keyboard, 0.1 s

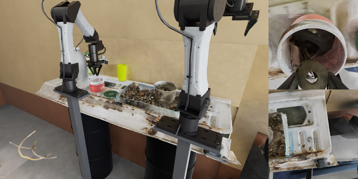R 364 29 619, 27 87 40, 83 0 -56, 98. L -269 315 1011, 0 100 0, 78 0 -62, 34. Camera 440, 0 40 92, 100 0 0

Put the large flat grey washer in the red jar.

L> f5 w1 x11
